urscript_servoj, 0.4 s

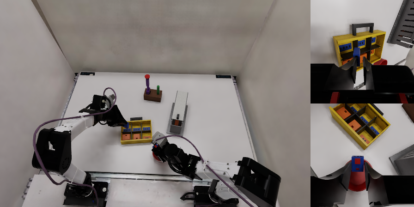R joints 62 74 22 25 13 -2, 195 -24 89, 61 66 -45, 77 -62 14, 26. L joints -8 92 53 -19 25 -30, 332 166 86, 42 -49 -77, 11 -81 57, 14. Camera -127 -36 968, 56 3 -83, 4 -100 -1
servoj([1.0786, 1.2903, 0.3759, 0.4359, 0.2200, -0.0311]) # right
rq_move(177) # right
servoj([-0.1449, 1.6079, 0.9263, -0.3317, 0.4343, -0.5263]) # left
rq_move(214) # left

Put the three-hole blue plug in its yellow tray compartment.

servoj([1.0780, 1.2700, 0.3639, 0.4737, 0.2475, -0.0203]) # right
rq_move(255) # right
servoj([-0.1467, 1.6309, 0.9276, -0.3045, 0.4321, -0.5196]) # left
rq_move(255) # left
